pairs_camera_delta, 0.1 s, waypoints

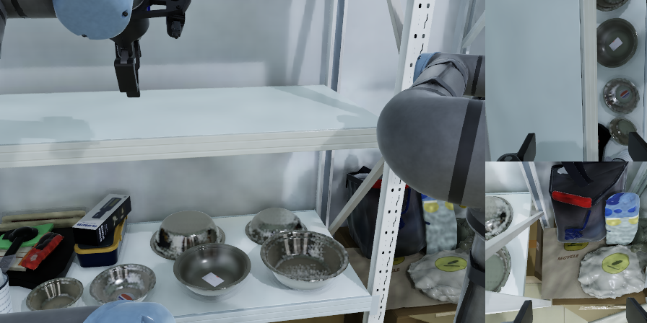R 523 -41 992, -8 63 77, 99 -4 14, 87. L -188 -150 720, -9 49 87, 9 87 -48, 88. Camera 753, 0 -93 -37

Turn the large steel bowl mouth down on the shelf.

L: position x=+60 y=-46 z=-18 rotation rx=+8.0 ry=+10.0 rz=+10.1
